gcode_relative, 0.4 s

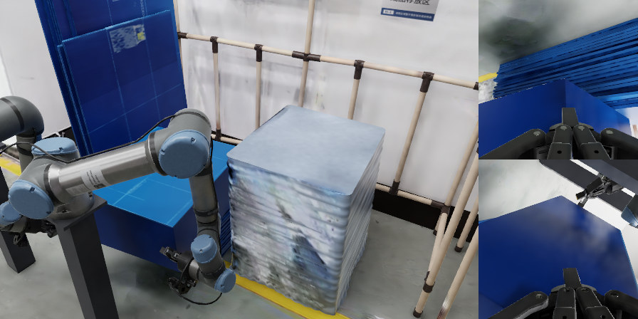R 188 -504 416, 7 97 -21, -51 22 83, 0. L 103 -22 332, 76 -30 -57, 39 92 3, 0. Camera -507 -1305 1463, 70 48 -54, 57 -82 1

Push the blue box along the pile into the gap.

T1 G91 G1 X3.4 Y-7.0 Z-4.8 A1.7 B-1.4 C2.0 S0.2
T2 G91 G1 X-4.0 Y-17.5 Z13.4 A0.1 B3.6 C0.3 S0.0
